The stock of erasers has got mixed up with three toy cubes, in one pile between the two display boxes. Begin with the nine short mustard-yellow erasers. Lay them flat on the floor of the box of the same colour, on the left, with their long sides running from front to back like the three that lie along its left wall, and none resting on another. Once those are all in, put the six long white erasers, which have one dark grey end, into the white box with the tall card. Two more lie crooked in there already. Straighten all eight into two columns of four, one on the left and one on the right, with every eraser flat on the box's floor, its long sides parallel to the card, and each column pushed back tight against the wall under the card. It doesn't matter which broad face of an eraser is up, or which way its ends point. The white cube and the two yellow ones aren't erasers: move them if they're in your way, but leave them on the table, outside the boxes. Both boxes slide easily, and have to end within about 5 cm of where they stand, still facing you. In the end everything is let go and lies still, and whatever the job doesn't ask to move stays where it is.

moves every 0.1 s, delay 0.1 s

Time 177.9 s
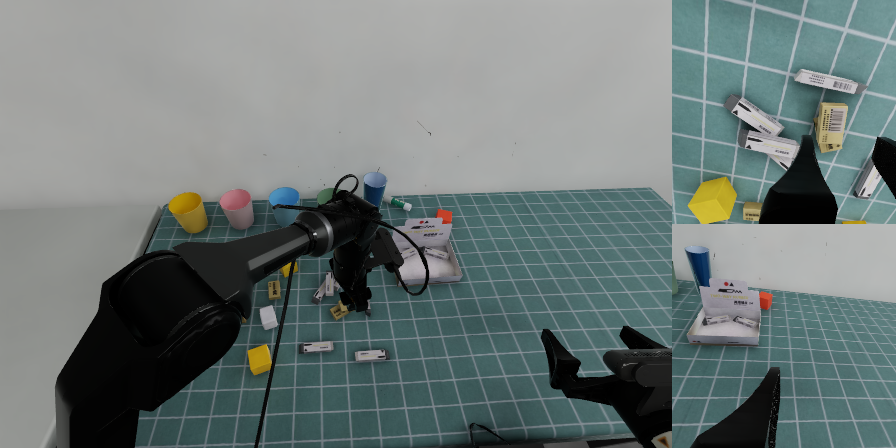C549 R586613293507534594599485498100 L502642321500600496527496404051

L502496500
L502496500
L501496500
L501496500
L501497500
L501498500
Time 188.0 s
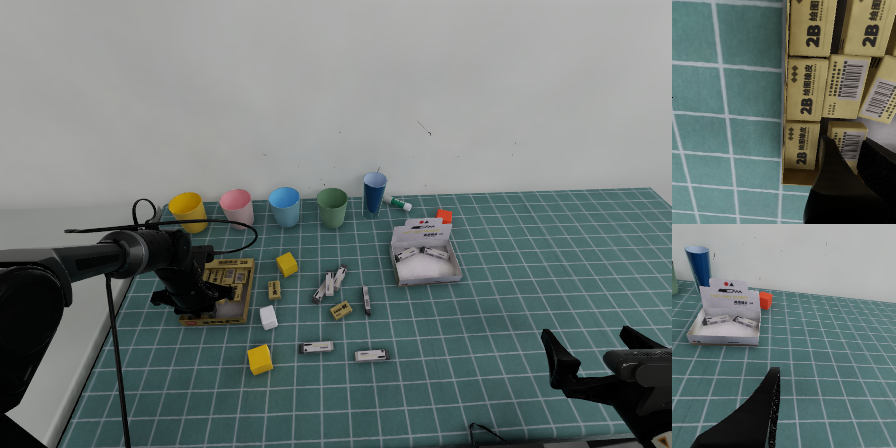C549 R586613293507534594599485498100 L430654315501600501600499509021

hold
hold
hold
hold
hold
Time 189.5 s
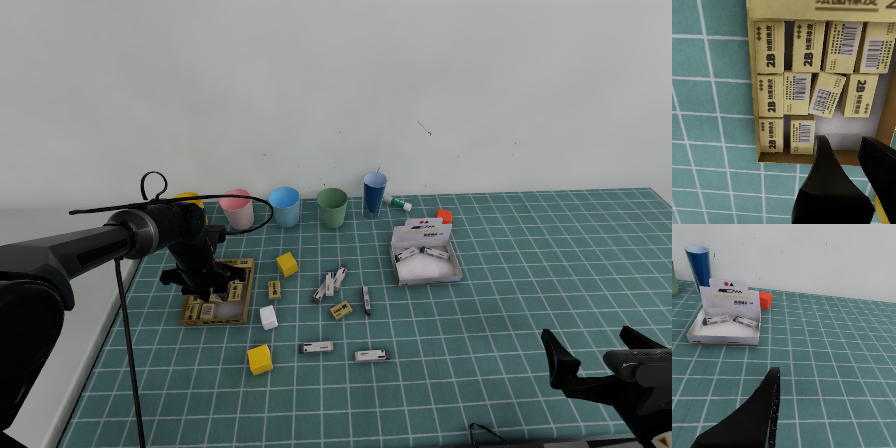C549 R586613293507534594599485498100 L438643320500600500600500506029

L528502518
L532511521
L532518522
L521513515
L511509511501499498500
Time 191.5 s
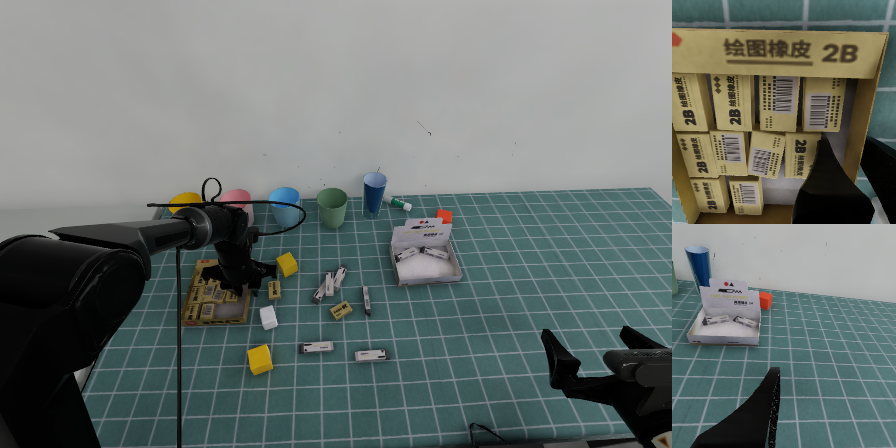C549 R586613293507534594599485498100 L449655328501600498600499505029

L499485501
L501473501
L502464502
L502461502
L501472502
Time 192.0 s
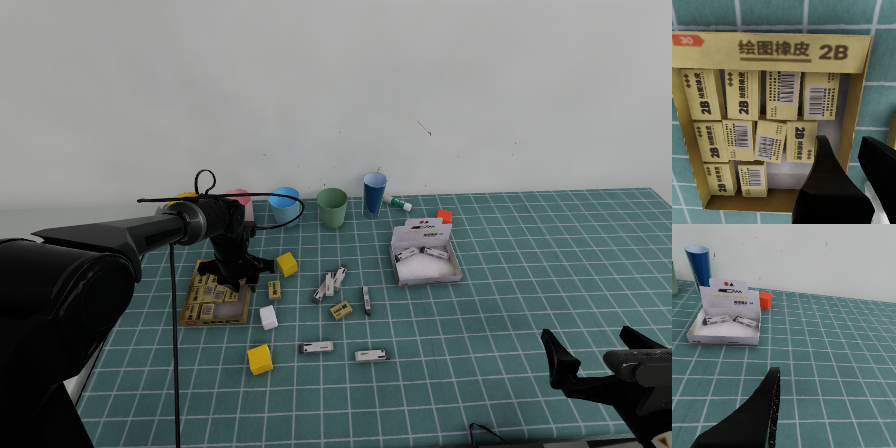C549 R586613293507534594599485498100 L448649329501600499600499505029

L501483501
L502490501
L502492502
L502492503
L502492503
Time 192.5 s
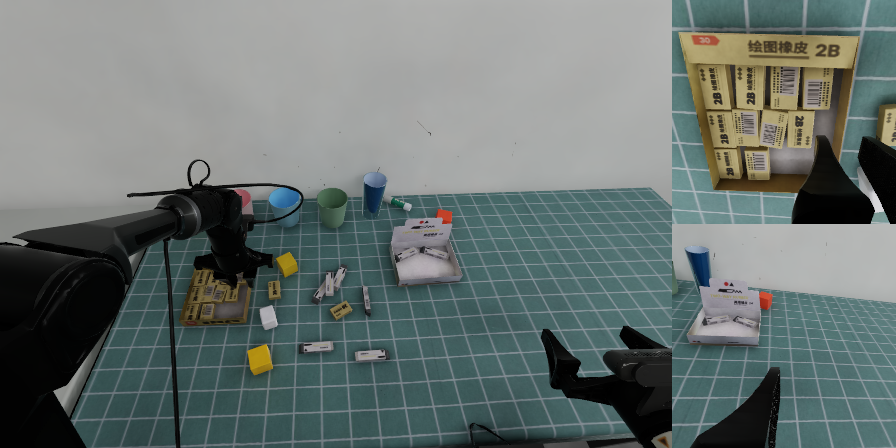C549 R586613293507534594599485498100 L448645328501600498600499505029

L501493502
L501496501
hold
hold
hold
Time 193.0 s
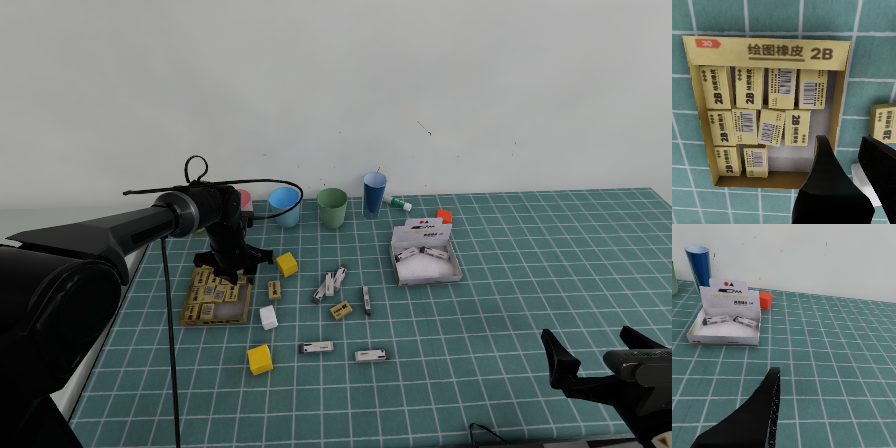C549 R586613293507534594599485498100 L449643329502600499600498506029

hold
L502508501499500501507
L505516501499500501507
L505522501
L504525501
L502525501
L501525499
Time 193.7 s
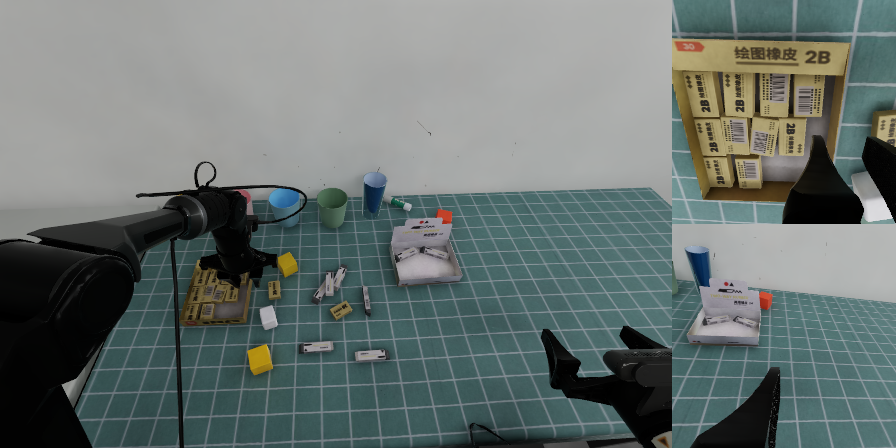C549 R586613293507534594599485498100 L450648330502600498600498505035

L500521498
L500516498
L495511498
L490508498
L490508497
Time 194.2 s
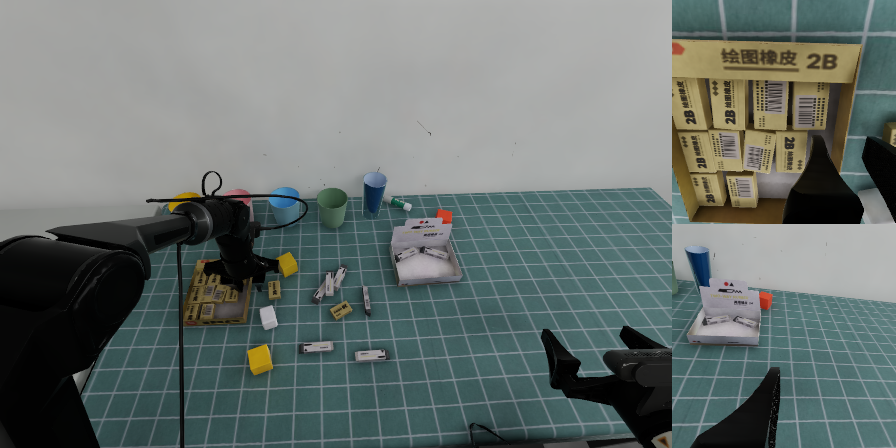C549 R586613293507534594599485498100 L450653330502600499600498506035

L491507497
L494506498
L496505498
L498493498
L500481498
L501472498
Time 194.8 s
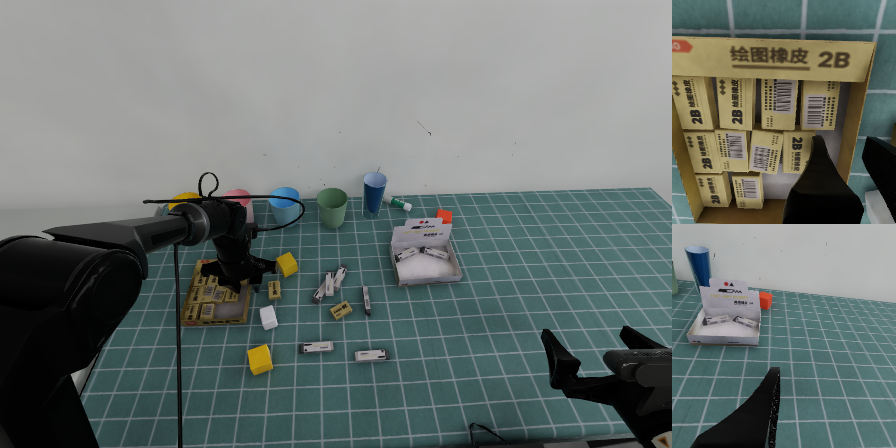C549 R586613293507534594599485498100 L449652329502600498600498506035

L501467499
L501477499
L500488499
L501496499
hold
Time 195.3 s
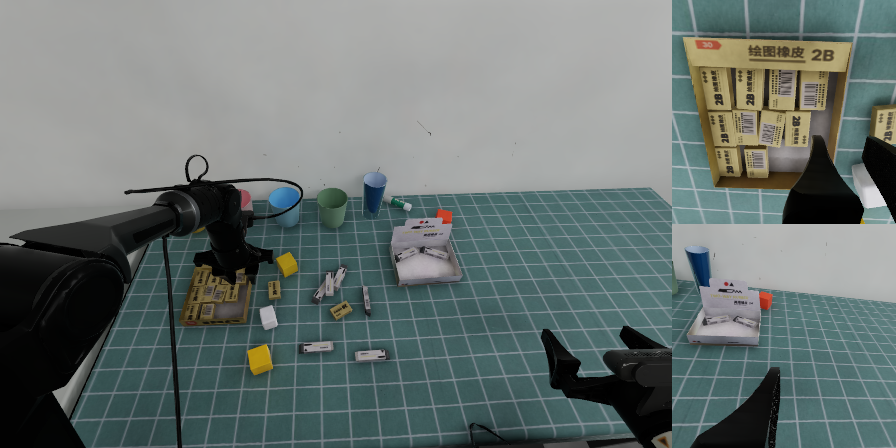C549 R586613293507534594599485498100 L449644329502600498600499506035

hold
hold
hold
hold
hold
hold
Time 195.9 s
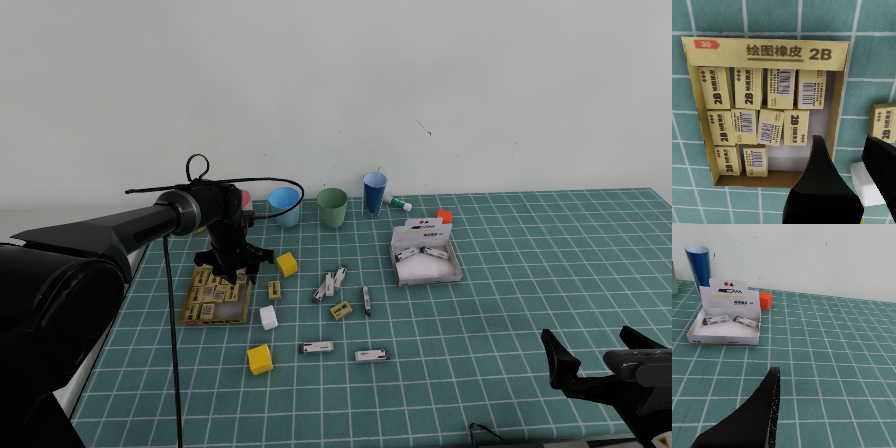C549 R586613293507534594599485498100 L449643329502600498600499506035

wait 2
L490505489
L481509478
L474514470
L477513478
L483511485
L487510489
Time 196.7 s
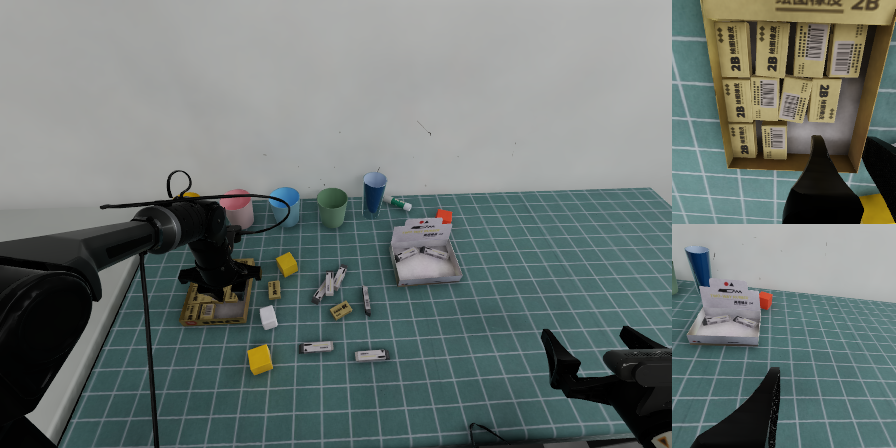C549 R586613293507534594599485498100 L443646320501600497600499506035

L490510492
L492511495
L495515498
L496518499
L497517499
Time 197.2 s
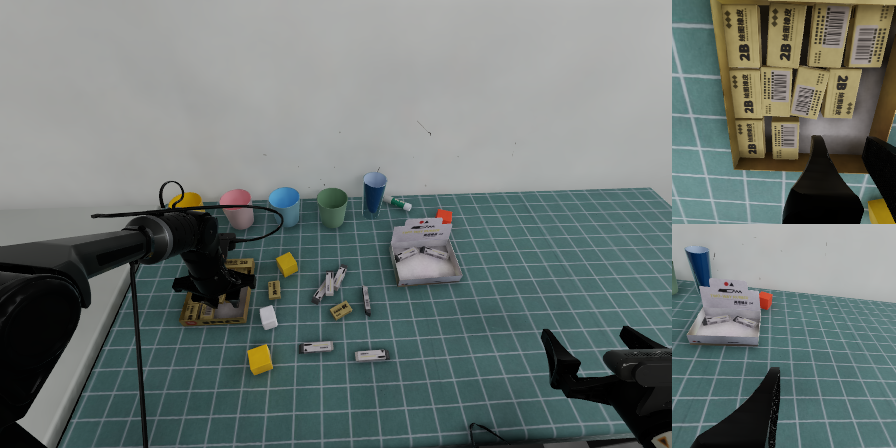C549 R586613293507534594599485498100 L441648318502600499600499506035

L496516498
L496514498
L496513497
L496513497
L497511499
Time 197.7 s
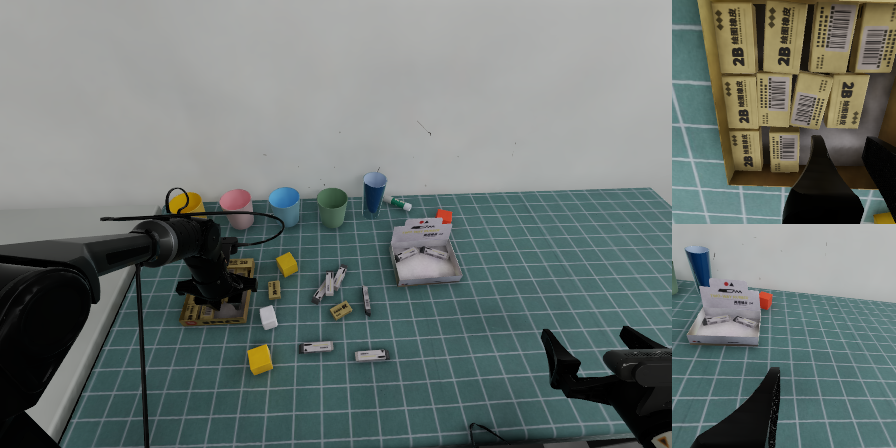C549 R586613293507534594599485498100 L441652319502600499600498506035

L497509502
L499507502
L501505503
L502504503
L503505503
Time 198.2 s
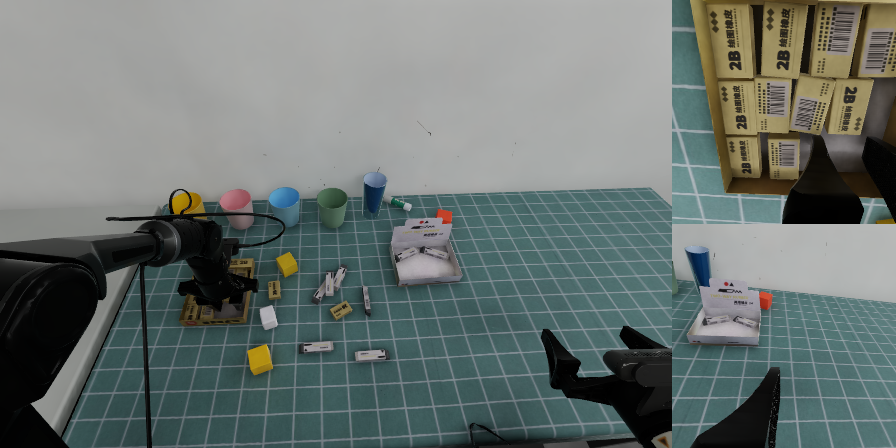C549 R586613293507534594599485498100 L441653319502600499600499506035

L503505502
L502504501
L500504501
L500504501
L499504500
L499504500
L499504500
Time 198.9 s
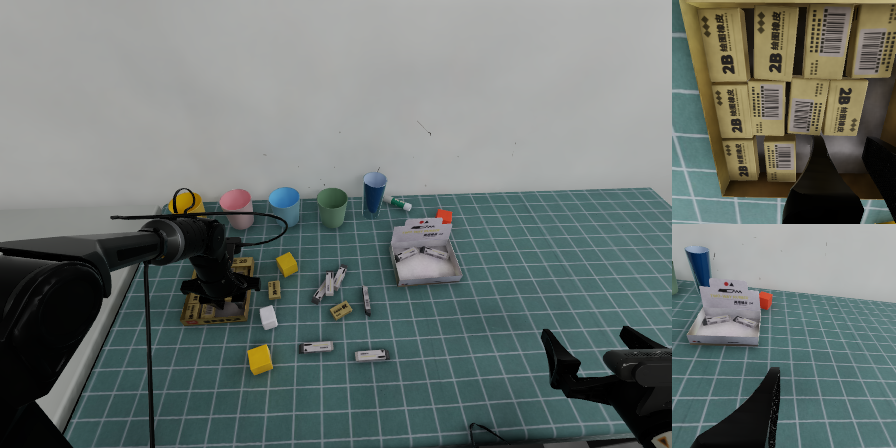C549 R586613293507534594599485498100 L442654320501600499600499506035

L500502500
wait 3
L500489498
L500478497
L501468498
L502462498
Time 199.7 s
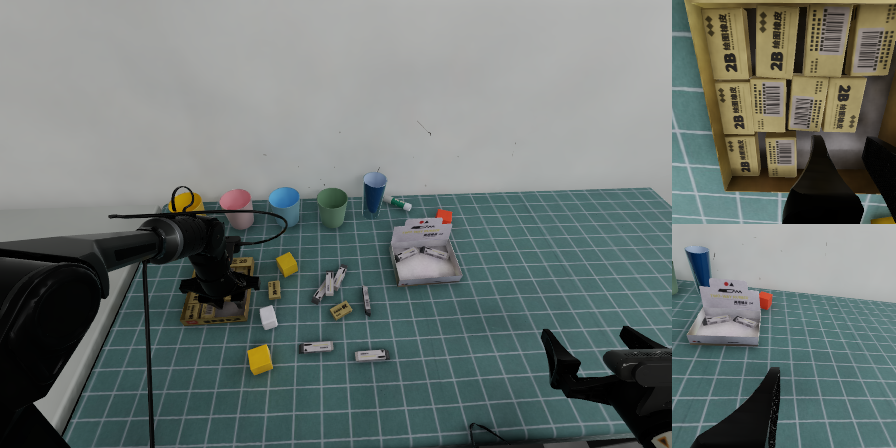C549 R586613293507534594599485498100 L442651320501600499600499506035

L515472505500498500500
L529483510500496500500
L536492513500494499500
L530498510499495500500
L524501508499495500500
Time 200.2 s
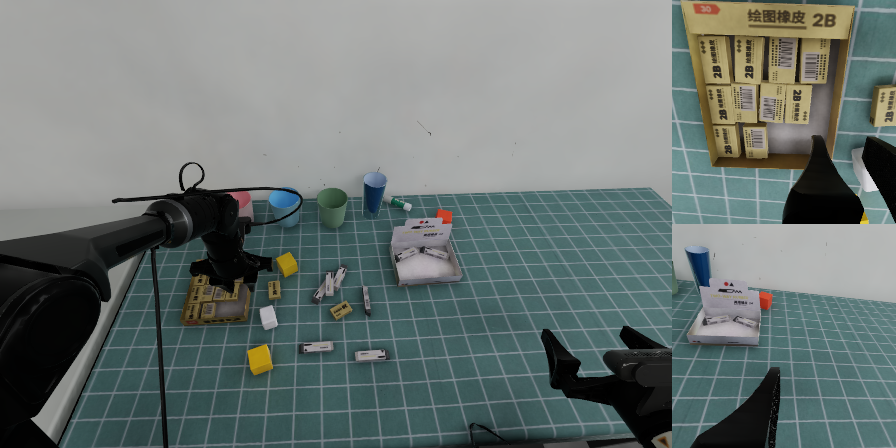C549 R586613293507534594599485498100 L451642324502600500600498509035

L520502507499495500500
L518502506499496500500
L515502505499497500500
L513502503499497500500
L510502502
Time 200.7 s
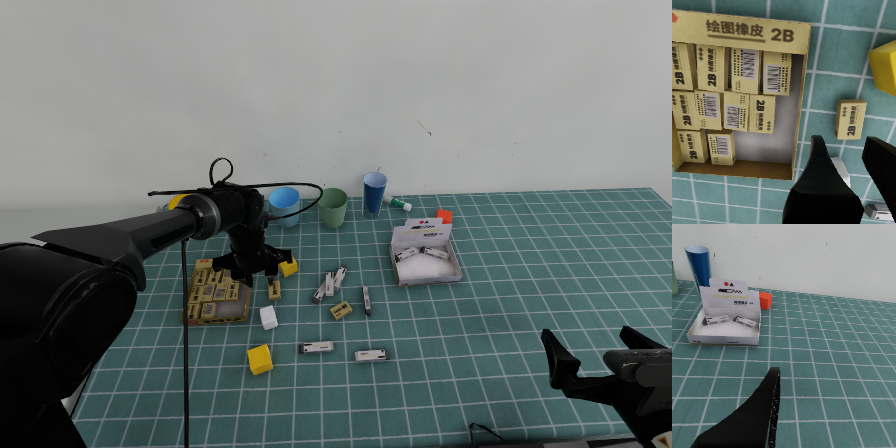C549 R586613293507534594599485498100 L459643328502600500599498515035

L509501502
L508501502499498500500
L508501501
L508501501
L506500500
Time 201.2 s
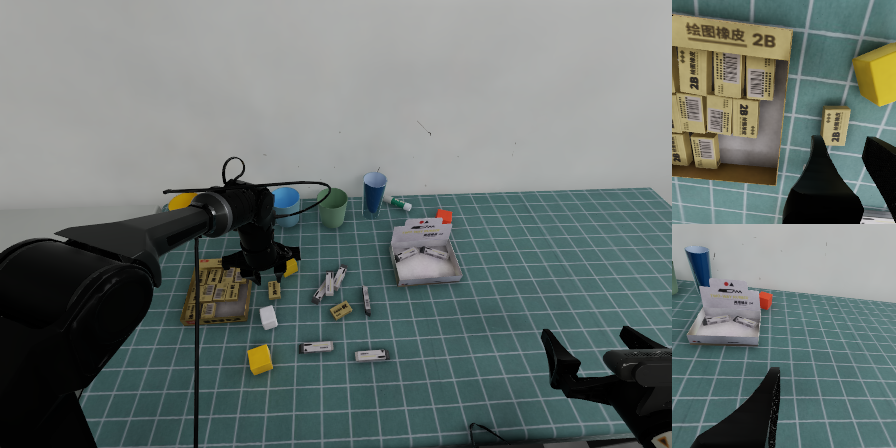C549 R586613293507534594599485498100 L462644330502600500599498517035

L503500499
L501500498
L500499497
L501499497
L501499497
L501499498
hold
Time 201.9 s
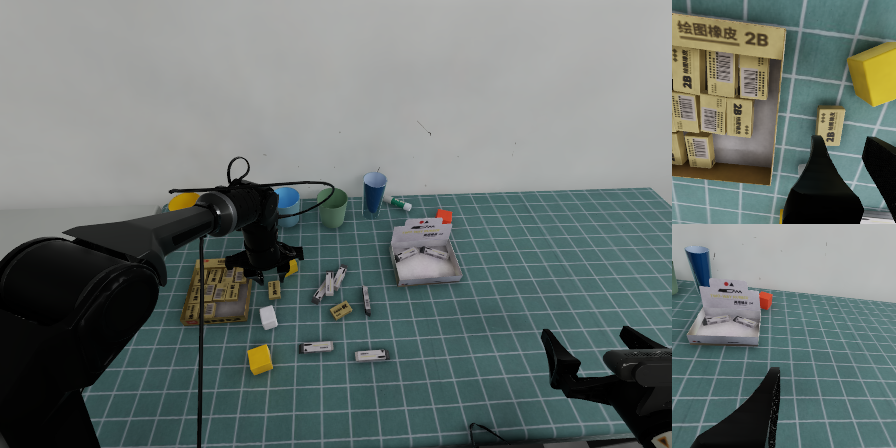C549 R586613293507534594599485498100 L463644330502600500598498517035

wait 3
L500508500
L500515500
L500519500
L499521500
L499518499
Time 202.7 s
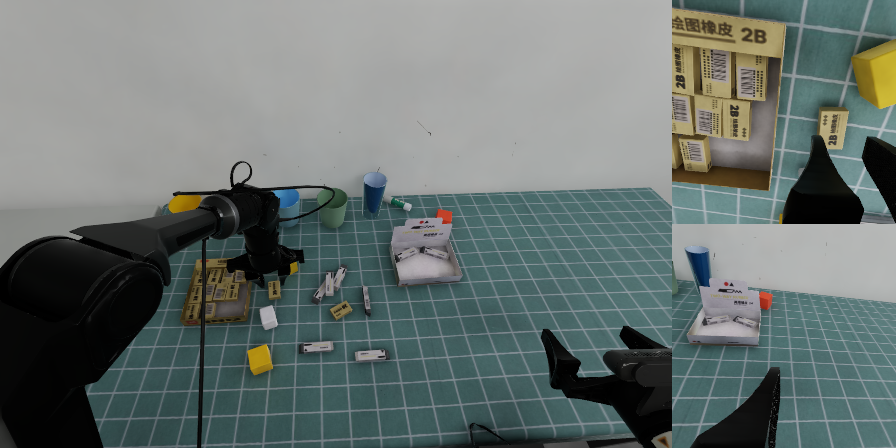C549 R586613293507534594599485498100 L463647330502600499598498517035

L499516499499500501500
L499514499
L499514499
L499513500
L499512500
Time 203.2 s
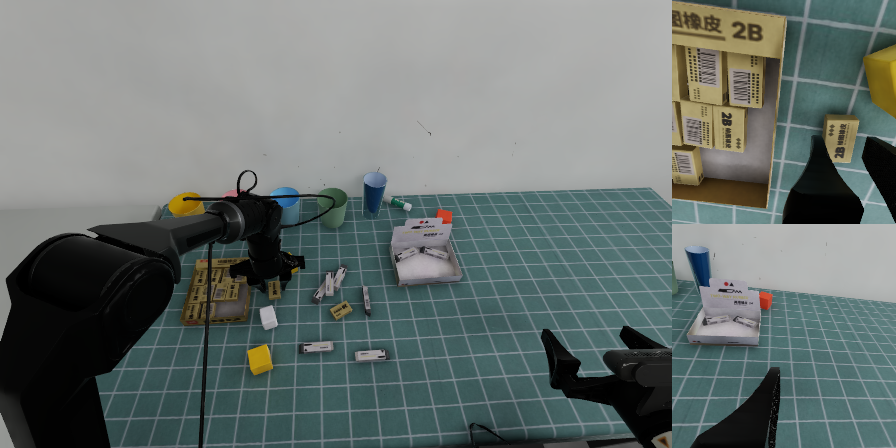C549 R586613293507534594599485498100 L463652330501600498598499518035

L499510499
L499507499
L499505499
L499505498
L499505498
L499505498
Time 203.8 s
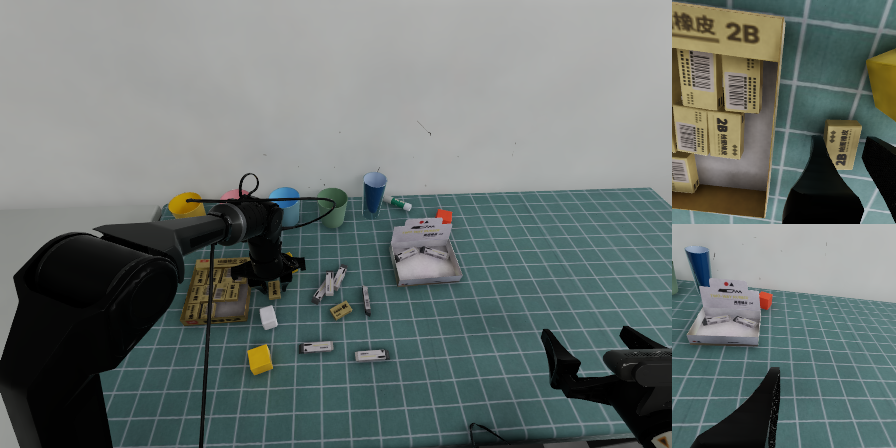C549 R586613293507534594599485498100 L463653330501600498598499518035

L499504499
L499502500
hold
hold
hold
L500500500500500500480
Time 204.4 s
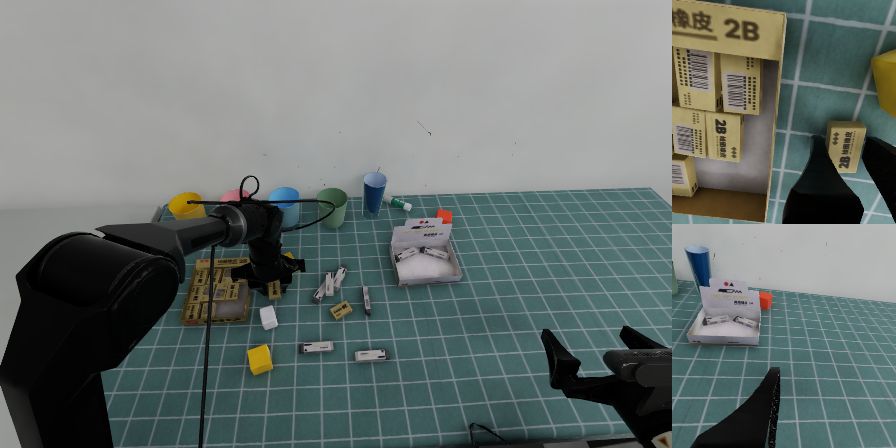C549 R586613293507534594599485498100 L463654330501600498598499517035

L500500500500500500480
L500500500500500500489
L500500500500500500494
L500500500500500500495
L500500500500500500495
L497489498500500500505
L493478497
L481467492500503500500
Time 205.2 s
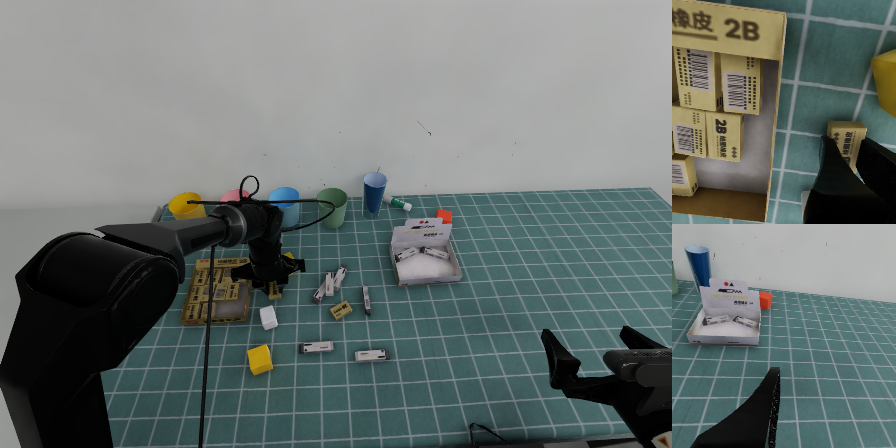C549 R586613293507534594599485498100 L463653330501600499598499517021

L470461487500506500500
L460470483500507500500
L460482482499506500500
L472491486499504500500
L478498489499503500500
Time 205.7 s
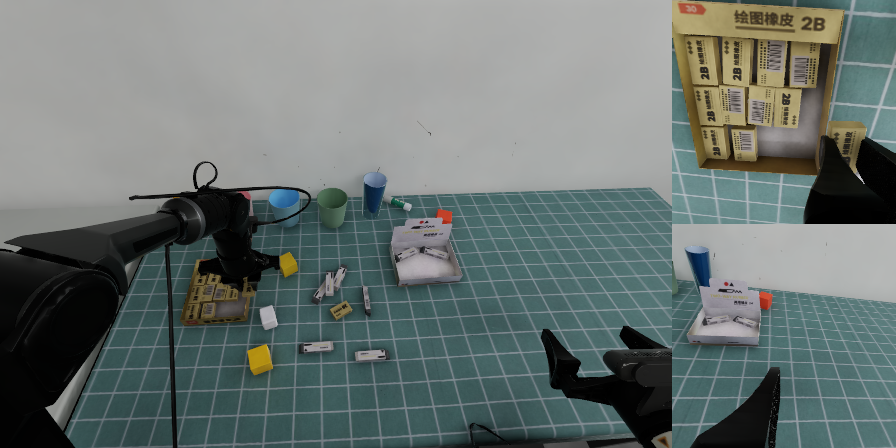C549 R586613293507534594599485498100 L451643325500600499599500511021

L480501492
L481502493
L483502496
L487501497
L490500498
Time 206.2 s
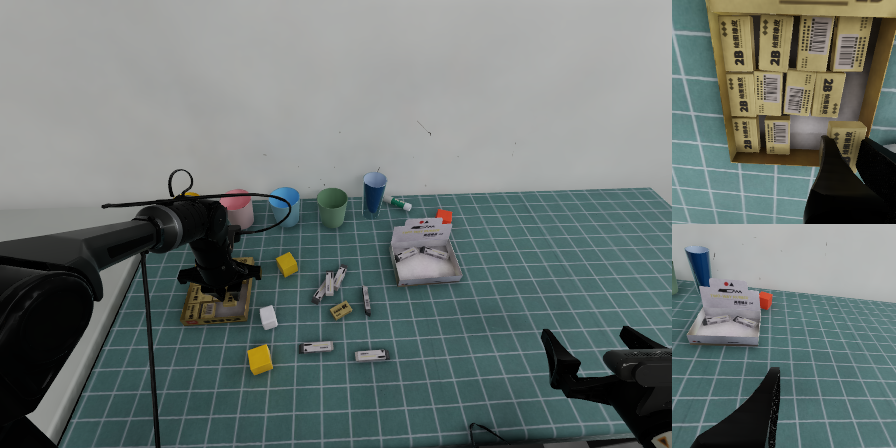C549 R586613293507534594599485498100 L443645320500600496600501509021

L491499498
L492498499502501499500
L492498499
L494498500
L495498500
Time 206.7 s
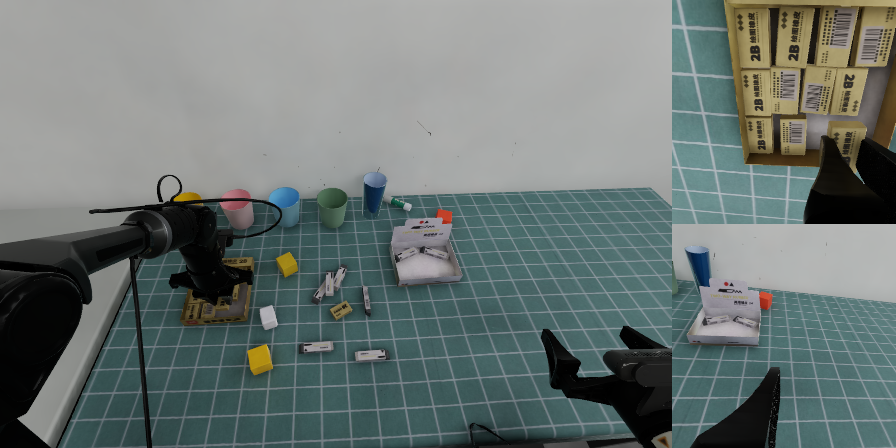C549 R586613293507534594599485498100 L440646319500600497600501508021

L496498500
L498497500
L499497501
L500496502
L500496502
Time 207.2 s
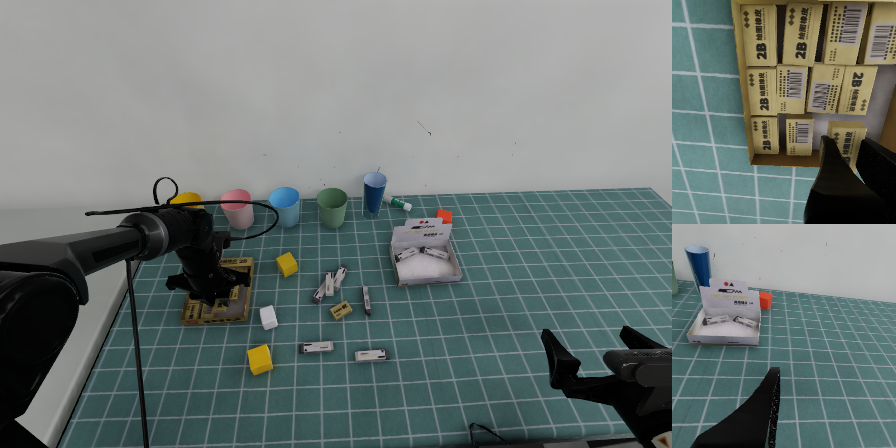C549 R586613293507534594599485498100 L438647318500600497600500507021

L500496502
L500497502
L500498501
hold
hold
hold
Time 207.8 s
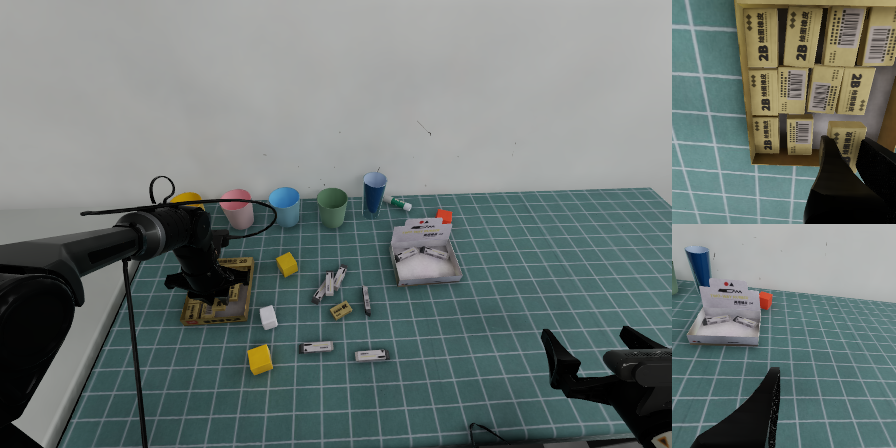C549 R586613293507534594599485498100 L438646319500600498600500507021

hold
L500502499
L500505497501499500500
L500507495
L501508494502499501500
L501508494
L500508494
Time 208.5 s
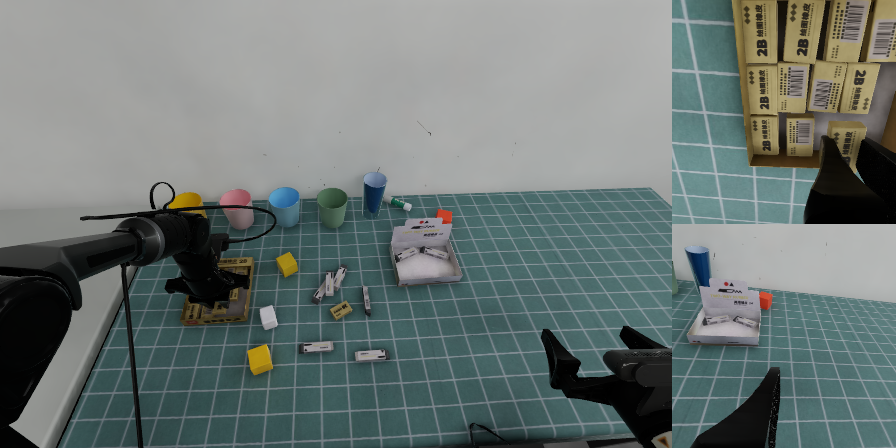C549 R586613293507534594599485498100 L438648317501600500600499508021

L501507495501499501500
L501506496
L501505496
L501505497
L500506497
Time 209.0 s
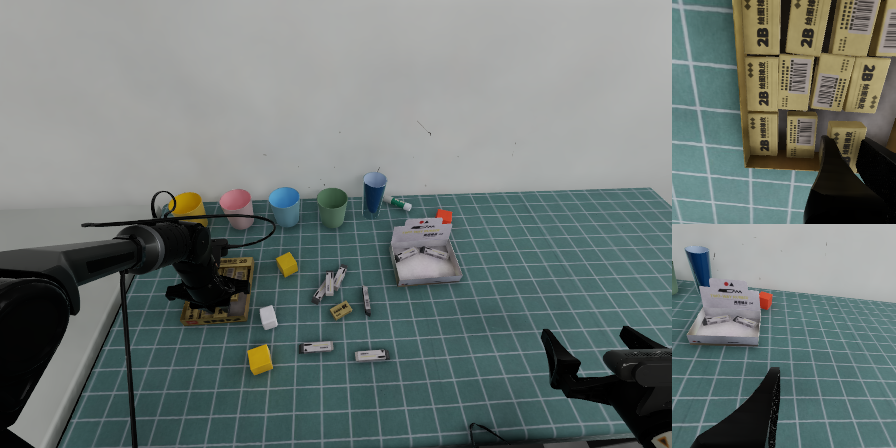C549 R586613293507534594599485498100 L438650316501600502599499510021

L500508497
L500511497
L500511497
L498510497
L495508497
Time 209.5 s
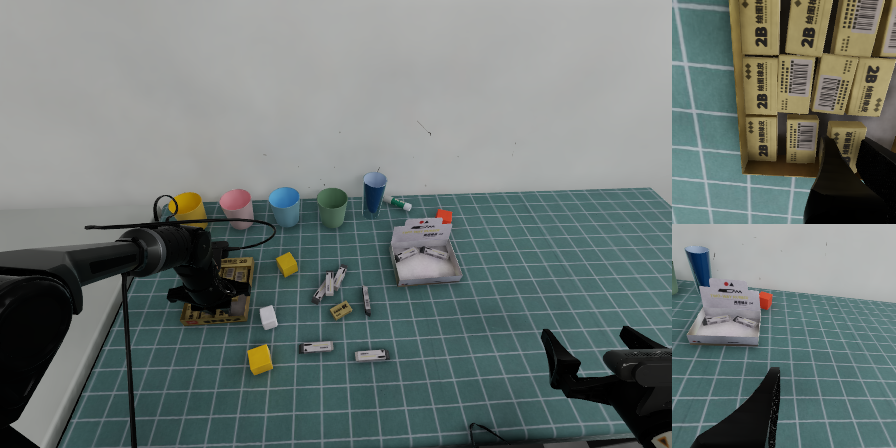C549 R586613293507534594599485498100 L438652316501600503599499510021

L493507497
L493506497
L494505497
L496505497
L497505496
